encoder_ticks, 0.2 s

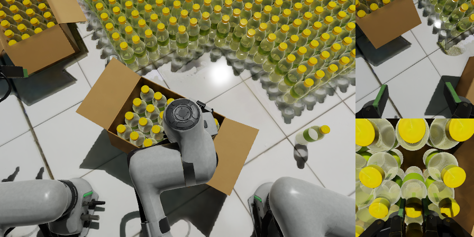R joints -20 -79 74 -148 70 91 40, 188 -43 169, 0 0 -100, -45 -89 0, 30. L joints 6 -62 7 -161 1 125 10, 343 445 370, 44 -2 -90, 3 -100 4, 90. Camera 57 -47 925, 28 3 -96, 2 -100 -3
1823,1149,2888,364,2850,3088,2499,30,2113,1346,2130,215,2056,3473,2161,90

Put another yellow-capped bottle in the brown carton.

1825,1151,2887,363,2848,3084,2500,45,2113,1346,2130,215,2056,3473,2161,90
